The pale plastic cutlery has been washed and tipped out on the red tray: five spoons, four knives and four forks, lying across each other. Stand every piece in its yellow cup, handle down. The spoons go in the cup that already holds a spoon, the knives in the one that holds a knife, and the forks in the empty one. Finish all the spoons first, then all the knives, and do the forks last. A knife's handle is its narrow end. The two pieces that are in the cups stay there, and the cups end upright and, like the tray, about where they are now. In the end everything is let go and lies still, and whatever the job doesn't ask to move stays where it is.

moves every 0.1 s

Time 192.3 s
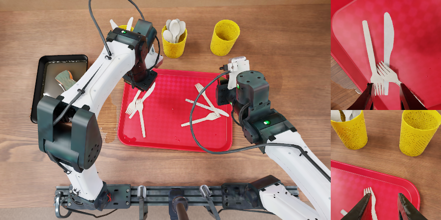C574 R545657321486559580599500517026 L478673321501600501585499448027

R541508472499505499500 L501509497497502502500
R539508472499504499500 L500509496497502502500
R537509472499503500500 L500509497497502502500
R534509473499503500500 L500508497497501501500
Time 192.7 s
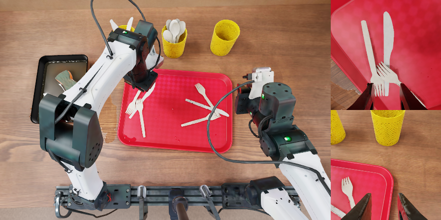C574 R560657314495559581600500506026 L478675321500600500585500447027

R521510480 L500505497
R516510482499499499500 L500503498
R515512482498499499500 L500501498
R516512482 L500501498
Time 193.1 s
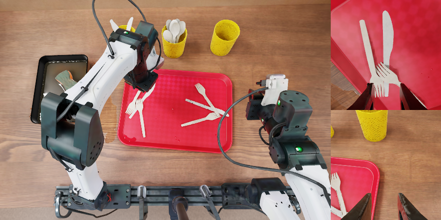C574 R567657310498559581600500502026 L478675321500600499584499446027

R513510485499498499500
R509512486498498500500
R506512487498497500500
R505512488498498500500
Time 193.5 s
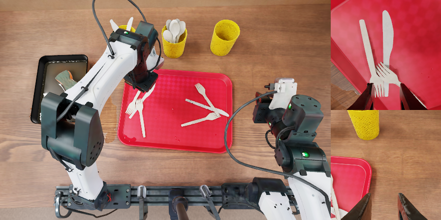C574 R572657307500558581600500500026 L478676321500600499584499446027

R504511488498498500500
R504512488
R505511489
R502512490
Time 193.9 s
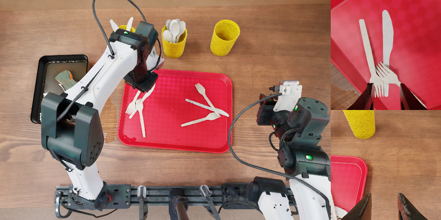C574 R575657306501559581600501499026 L478676321500600499584499446027

R499512491498497500500
R497511492498497500500
R497511493
R498511493
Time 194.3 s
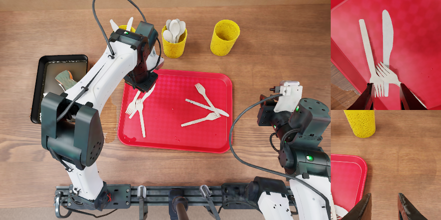C574 R575657306500559581600501499026 L478676321500600499584499446027

R498511493
R498508495
R498505497
R499503498
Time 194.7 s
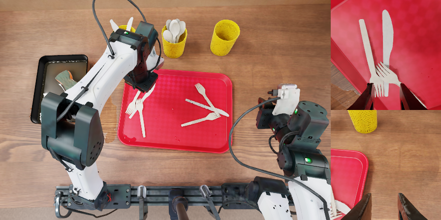C574 R574659304499560580600501501026 L478676321500600499584499446027

hold
hold
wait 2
L500508499
L499516498
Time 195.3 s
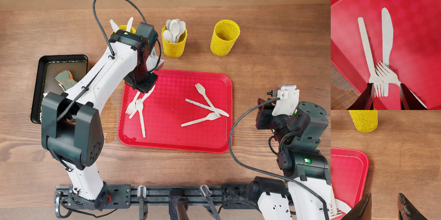C574 R574660304498560580600501501026 L478677320499600498584499446027

L498525498
L498529498501501500500
L498531498
L498529498
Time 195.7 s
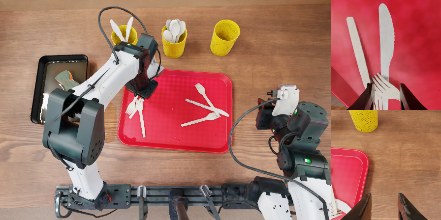C574 R574660304498560580600501501026 L478687319500600498584499446027

L498524499
L499520500
L499515501
L499512501
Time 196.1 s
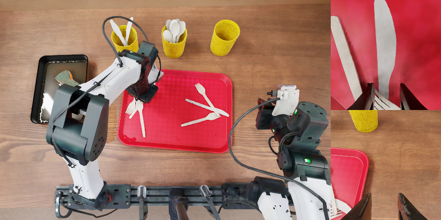C574 R574660304498560580600501501026 L477695318499600498584499446027

L499509501
L499507502
L499506501
L499505501
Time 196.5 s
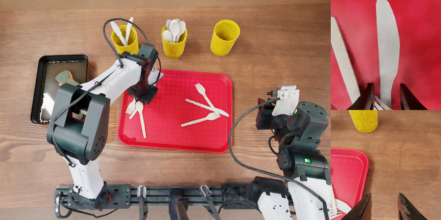C574 R574660304498560580600501501026 L477696318499600498584500446027

L499505501
L499505501
L499505501
L499505501
L499505501
L499505501
L499505501
L499505501
L499505501500501500474
L499505501500501500474
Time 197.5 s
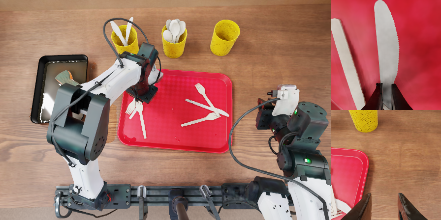C574 R574660304498560580600501501026 L477696319498600499584501446010

L501505499499501499491
L501505499499500499491
L501505499499500499491
L501504499492500503491
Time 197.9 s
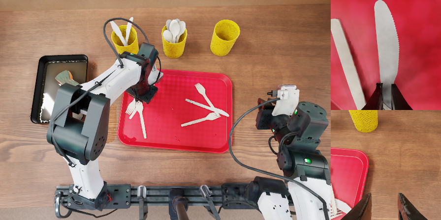C574 R574660304498560580600501501026 L477696319498600499584501445010

L501504499486500507491
L502504502482500510491
L503505501482500511500
L503505502482500513500
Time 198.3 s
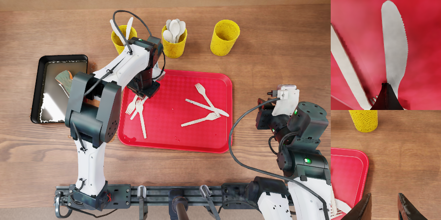C574 R574660304498560580600501501026 L477695319487597478583499444000

L503505502482499513500
L505502507492498507500
L507500513502498501500
L508495517509498497500
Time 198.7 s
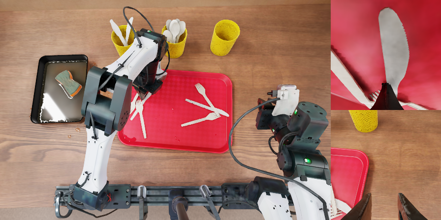C574 R574660304498560580600501501026 L477695319480592466583498444000

L511490522513497494500
L513486526516496492500
L514483527517495491500
L512479521515494491500
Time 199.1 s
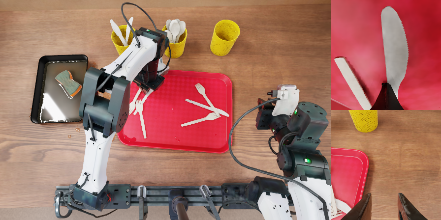C574 R574660304498560580600501501026 L480695325486597478583499444000

L511475521516493491500
L511471522517492490500
L511466523518492490500
L509459521518492490500
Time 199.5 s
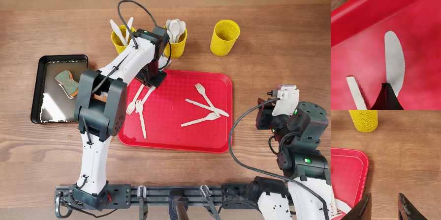C574 R574660304498560580600501501026 L484694330495600491585500448000

L508453520518492490500
L506448517517492491500
L504446514516493492500
L502449511513493493500
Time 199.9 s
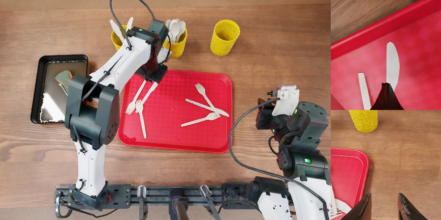C574 R574660304498560580600501501026 L486686334502600504587500451000

L500452510512494493500
L500461508510495495500
L499468507508495496500
L498473506506495497500
